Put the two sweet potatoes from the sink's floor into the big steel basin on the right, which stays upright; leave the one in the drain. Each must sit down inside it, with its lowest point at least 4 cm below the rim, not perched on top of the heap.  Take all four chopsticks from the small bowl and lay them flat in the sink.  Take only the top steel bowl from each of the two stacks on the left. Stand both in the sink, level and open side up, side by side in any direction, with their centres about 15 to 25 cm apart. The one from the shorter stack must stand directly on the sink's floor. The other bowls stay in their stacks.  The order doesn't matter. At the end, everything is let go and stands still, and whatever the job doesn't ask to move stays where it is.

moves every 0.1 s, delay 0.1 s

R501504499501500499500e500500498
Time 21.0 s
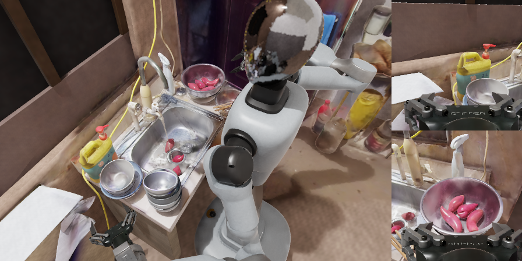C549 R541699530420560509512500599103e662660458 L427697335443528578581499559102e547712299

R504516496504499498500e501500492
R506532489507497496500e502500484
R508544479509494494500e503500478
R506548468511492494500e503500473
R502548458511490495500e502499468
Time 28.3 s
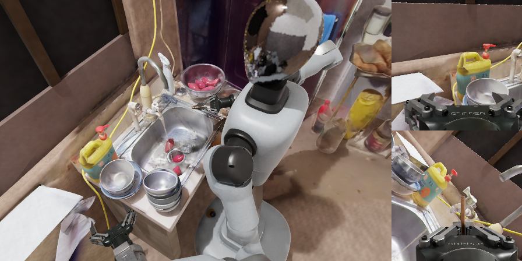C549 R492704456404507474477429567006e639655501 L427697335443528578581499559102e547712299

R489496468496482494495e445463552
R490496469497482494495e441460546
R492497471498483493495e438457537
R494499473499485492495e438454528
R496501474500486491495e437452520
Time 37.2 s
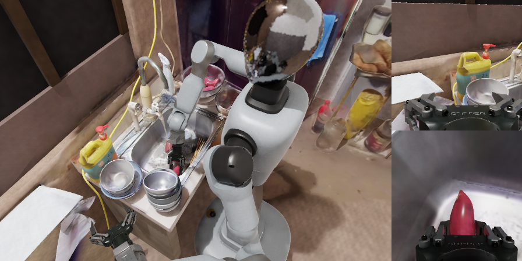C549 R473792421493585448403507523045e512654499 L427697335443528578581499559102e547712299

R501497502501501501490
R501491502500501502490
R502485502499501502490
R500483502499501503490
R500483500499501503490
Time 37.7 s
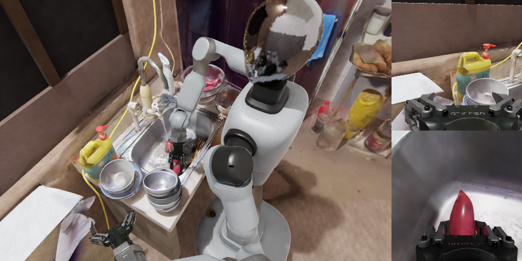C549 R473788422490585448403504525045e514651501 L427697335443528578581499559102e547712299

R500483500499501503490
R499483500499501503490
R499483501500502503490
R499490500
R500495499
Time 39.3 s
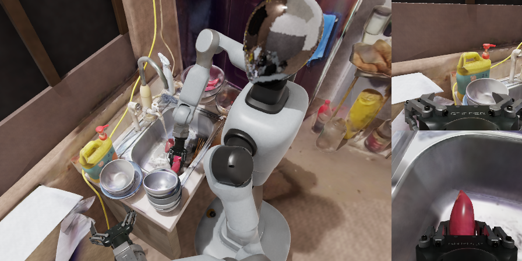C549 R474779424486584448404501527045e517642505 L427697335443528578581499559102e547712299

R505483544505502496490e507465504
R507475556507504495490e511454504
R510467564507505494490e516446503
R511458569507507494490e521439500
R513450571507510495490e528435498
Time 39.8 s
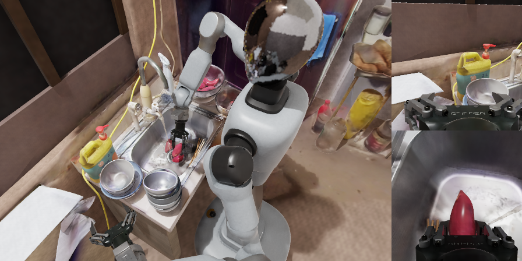C549 R476765451490590457407507536045e524621506 L427697335443528578581499559102e547712299

R516442569506511495490e535434494
R519436564503513496490e541435491
R518431558502515498490e547438487
R520429550500516499490e552443484
R521429539498516501490e555449481
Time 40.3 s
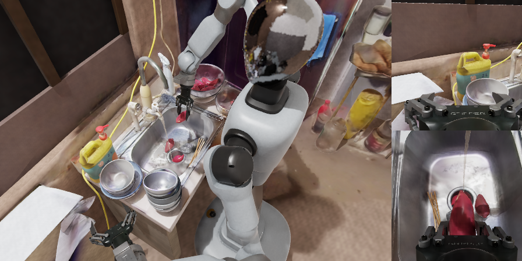C549 R483733480486592464419510557045e544591502 L427697335443528578581499559102e547712299

R520431530496515503490e556457480
R519434521494514505490e556464479
R517439514494513506490e554472479
R516446508493512506490e550478480
R513454503493510506490e543485483
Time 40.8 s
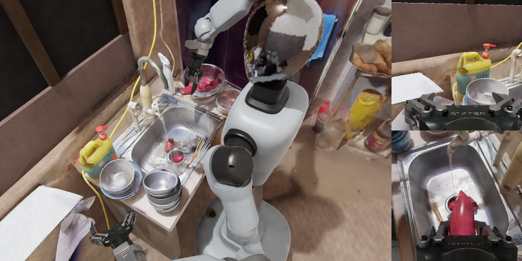C549 R491700489469586459434512574045e569574494 L427697335443528578581499559102e547712299

R511463501494507506490e536490486
R508473499496505505490e527494489
R505484500497503502490e516497493
R504494499e506499497
R502500501
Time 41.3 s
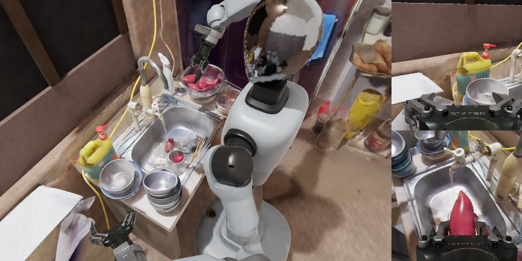C549 R494688489461581456439513578045e582571490 L427697335443528578581499559102e547712299

hold
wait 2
R498509515501504499490e500506509
R493531552503514497490e498521531
R496560594506525493490e497541552
R514582617508531489490e500556560
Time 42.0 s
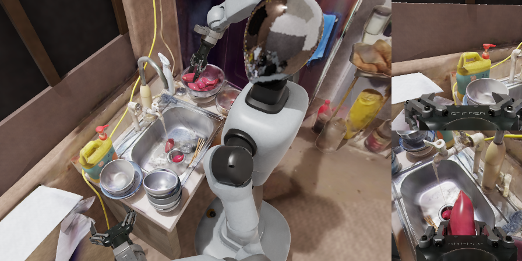C549 R492700509457585468456511589045e582578498 L427697335443528578581499559102e547712299

R533584611508529488490e504557552
R534562576505520490490e505542533
R517527532502508495490e502519514
R501505507
R498499501
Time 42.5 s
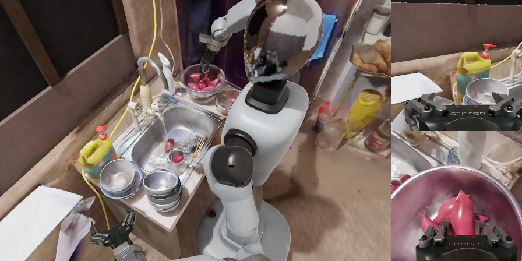C549 R501725540462592487484507598045e583595514 L427697335443528578581499559102e547712299

hold
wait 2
R498506500
R495511501
R493514501
R494512501
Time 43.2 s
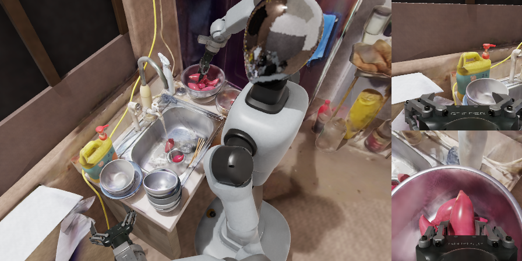C549 R499728541463592487484507598045e581596515 L427697335443528578581499559102e547712299

R497507501500501501515
R499505501500501500515
R501504500500501500514
R501501500500500500505
R501494500
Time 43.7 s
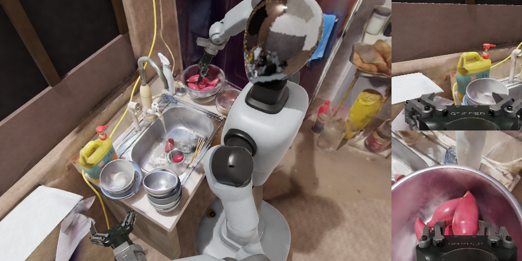C549 R498730541462592488484507599058e580597516 L427697335443528578581499559102e547712299

R502488501
R502485503
R502485503
R502485503
R503485503
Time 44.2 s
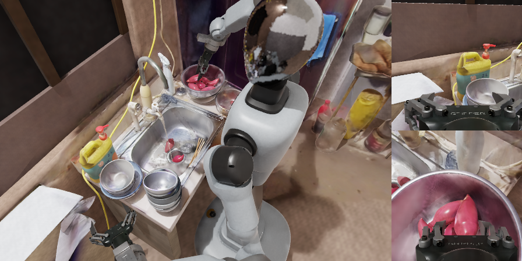C549 R499724541462592487484507598058e582595514 L427697335443528578581499559102e547712299

R503485504
R502485503
R502491503
R501497502
R502500501
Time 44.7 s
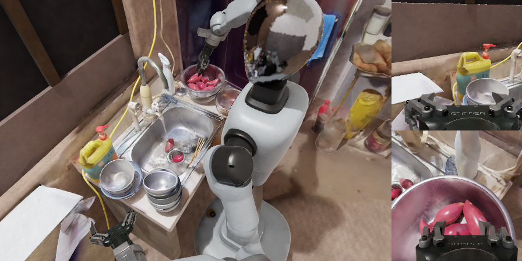C549 R499718542462592487484507598058e583592512 L427697335443528578581499559102e547712299

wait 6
R491497489501496502500e499498499
R469487458502484507500e496493495
R446473413503468513500e493486490
R439462370503455518500e491480485
R454457339502447520500e491478481
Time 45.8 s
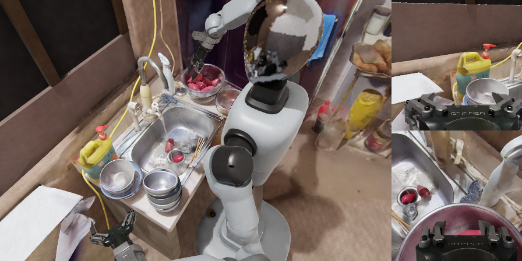C549 R483709513454585475447496585058e582588509 L427697335443528578581499559102e547712299

R481474394501467511500e495486488
R500477392499468510500e495487487
R515474373499459513500e494485485
R530475366497458512500e494484483
R529487416498474506500e497490489
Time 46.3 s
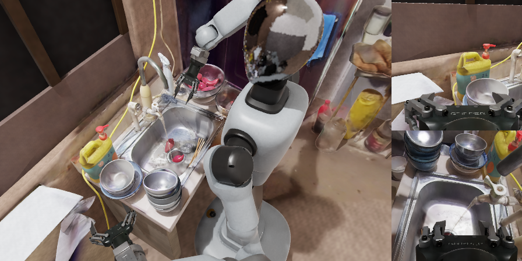C549 R485695452464575444407479531058e579580502 L427697335443528578581499559102e547712299

R516495465499489502500e499496495
R504498491
hold
hold
hold
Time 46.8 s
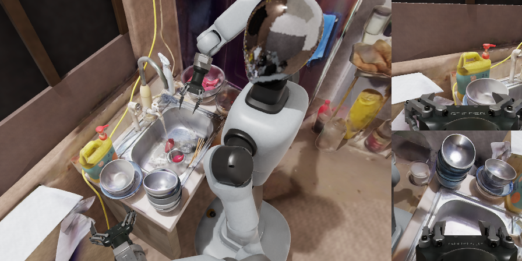C549 R489694444469574440405478522058e576579501 L427697335443528578581499559102e547712299

R499502496e496501501
R496509490e487503504
R492519479499499500500e474508509
R490527467497499500500e462515513
R491531455496498501500e454522515
R493533444495498502500e448529517
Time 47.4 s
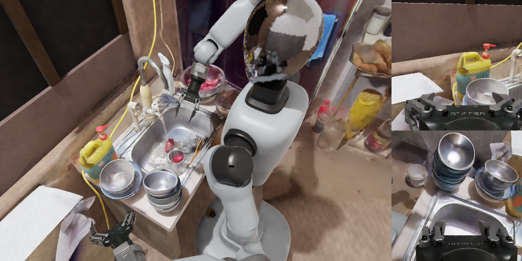C549 R484703433466571439406475523058e564585504 L427697335443528578581499559102e547712299

R495531433493498503500e444538517
R499526425490498503500e442547516
R503517420488498504500e444554513
R505507420486499504500e450559510
R507496423485501504500e456562507
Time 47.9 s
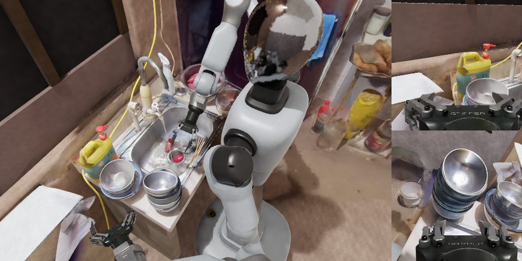C549 R482714399461558428408471527058e539606510 L427697335443528578581499559102e547712299

R506488431485503504500e463561504
R507482440485503504500e471557501
R506480452487503503500e478550499
R504482466490503502500e486538498
R503487479493502501500e492524498
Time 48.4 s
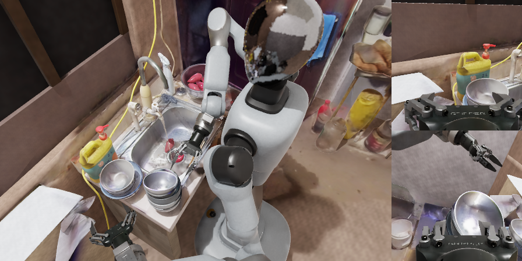C549 R483706373453538420412472539058e525630511 L427697335443528578581499559102e547712299

R502494491497500500500e497510499
R501498497
hold
hold
hold
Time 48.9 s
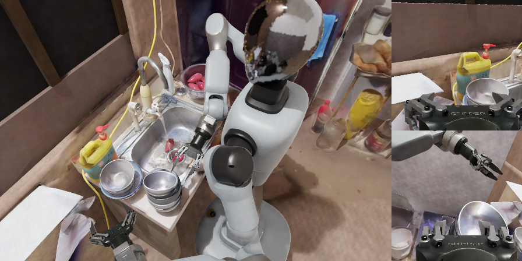C549 R484705370453536419412473540058e523635510 L427697335443528578581499559102e547712299

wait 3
R498504496501501500472
R496508492501501500472
R496510489501500499479
R495510490502500499494
R494509489
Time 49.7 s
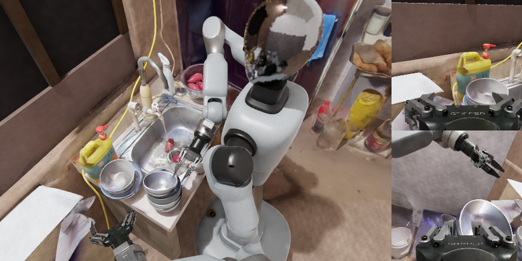C549 R482709367453538421412473540031e519637507 L427697335443528578581499559102e547712299

R496506492
R498505495501500500469
R498503497501500500469
R499501497500500500480
Re501505501
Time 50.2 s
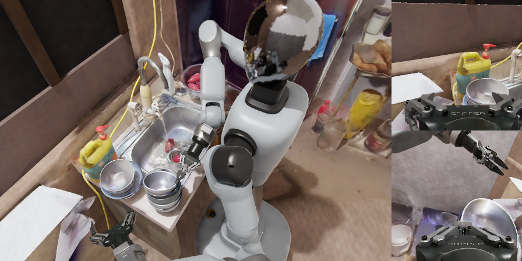C549 R481711365453539421412473539002e516639504 L427697335443528578581499559102e547712299

hold
hold
R501495502
R502489504
R501484504
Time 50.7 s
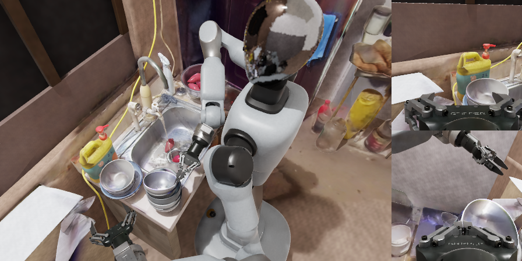C549 R481709365453539421412473539002e517638505 L427697335443528578581499559102e547712299

R501483504
R501483504
R502483504
R502483504
R501483504e513494509
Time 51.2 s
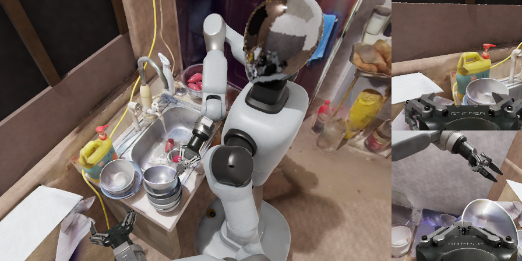C549 R482702367453539421412473539002e521634508 L427697335443528578581499559102e547712299

R500489502e509499507
R500494500
R502499499
R502499499
R502499499
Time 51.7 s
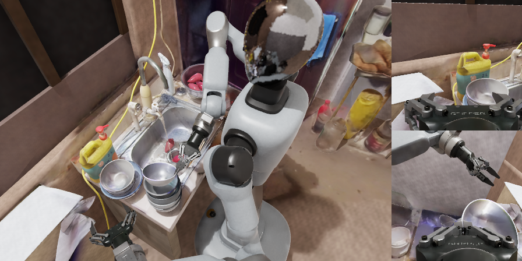C549 R482700368453539421412473539002e523632510 L427697335443528578581499559102e547712299

hold
hold
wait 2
R494499511500499502498e509492505
R483496537502498507498e530473516
R473494570506498512498e555455523
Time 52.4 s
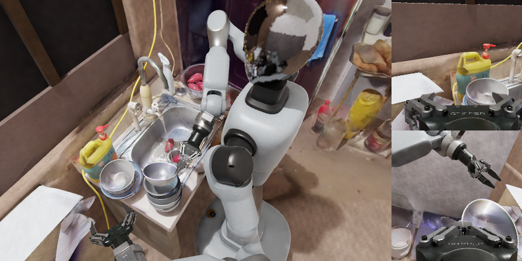C549 R481698373454536419412469536002e530628512 L427697335443528578581499559102e547712299

R475489588508497515498e572450523
R486488584508497514498e572459517
R494492559506498509498e551475509
R497497527503500503498e523490503
R498499508
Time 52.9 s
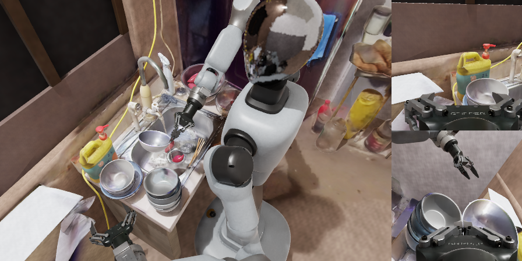C549 R474694403452535420418450528002e552613520 L427697335443528578581499559102e547712299

R499500502
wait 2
R494512506501502499499e495502499
R483543518504506494498e479511498
R472587534508510489498e459525495
R471623545512512486498e445539490
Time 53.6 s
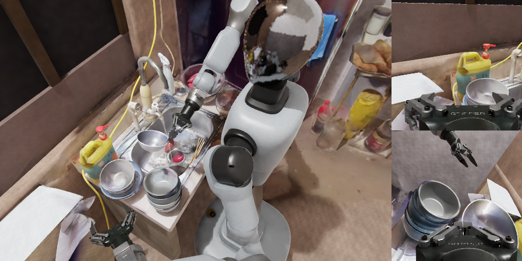C549 R468709409448542426417454532002e546619518 L427697335443528578581499559102e547712299

R482645549515511485499e439552485
R496647544517508486499e443559479
R507633536517504489499e451559476
R511604525514501493499e464551477
R509565515509500496499e479534484
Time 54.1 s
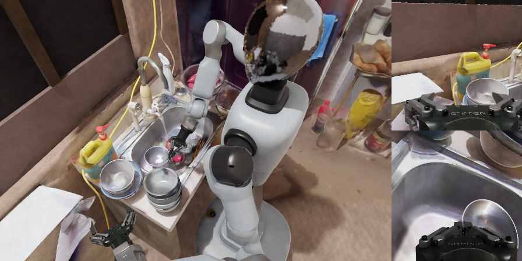C549 R465774428451570447413462531002e523640511 L427697335443528578581499559102e547712299

R503527506504500499499e491515493
R499507502
hold
hold
hold
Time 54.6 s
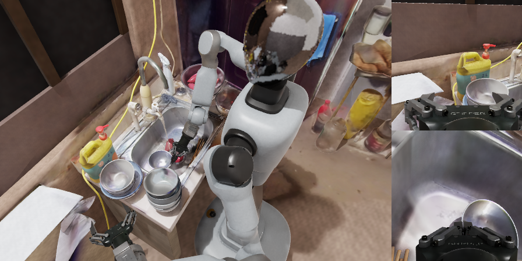C549 R466780430452572450412462529002e519647507 L427697335443528578581499559102e547712299

hold
R500507499500498500499
R500512499500496501499
R500509500
R500505501500499500527
R500502499499500500527
R501502499500500500521
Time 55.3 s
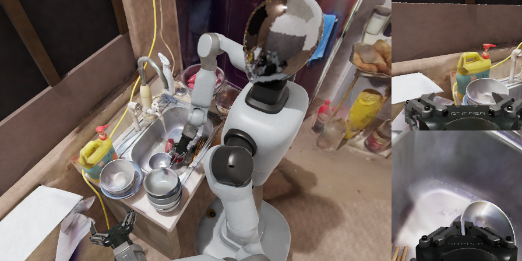C549 R465784430453571448412461526022e518649506 L427697335443528578581499559102e547712299

R501502500500500500506
R502495501500499498540
R504489502501498496540
R503484504501498496535
R504484504501498497516
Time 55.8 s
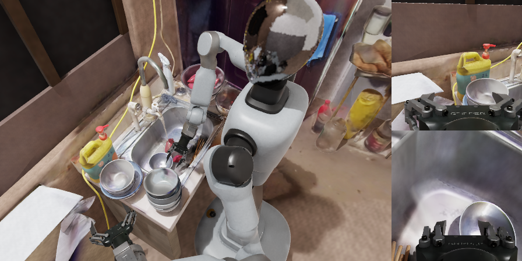C549 R467781430457574448410464524066e518645506 L427697335443528578581499559102e547712299

R504485504501498496506
R504486504502498496500
R503485504502498497500
R505484502501498496500e508485505
R503490501e509493507
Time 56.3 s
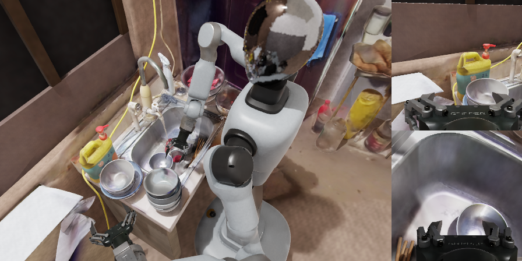C549 R469774433464578448407470519071e519637507 L427697335443528578581499559102e547712299

R499494500
hold
hold
hold
hold
hold
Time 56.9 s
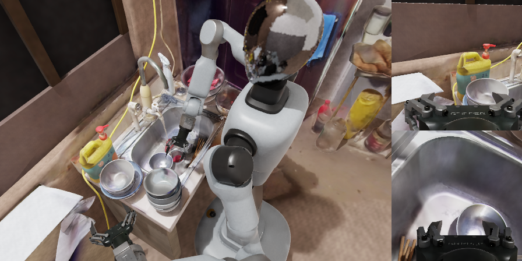C549 R469773433464578448407470520071e521636509 L427697335443528578581499559102e547712299

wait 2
R498504507503499499500e500500500
R495512525509496497500e501501501
R488520551517494494500e502502502
R483521575522495491500e503502502
R481515584523498490500e502503502
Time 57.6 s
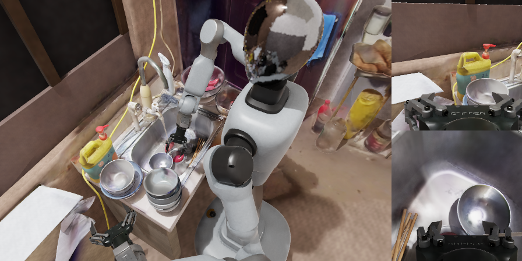C549 R467779450476590464403477505071e522636509 L427697335443528578581499559102e547712299

R484507578520501491500e502503502
R489502552513503494500e501502501
R494500522505502498500e501502501
R498501504
hold
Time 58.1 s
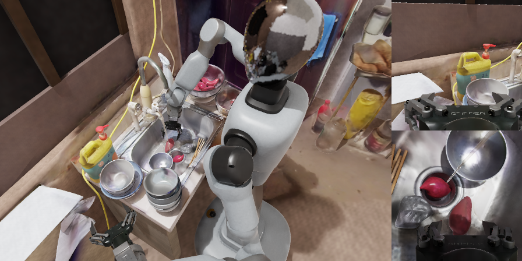C549 R462781472484597483401484503071e522637509 L427697335443528578581499559102e547712299

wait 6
R499506499
R498512499
R497515498
R496515498
R496515498
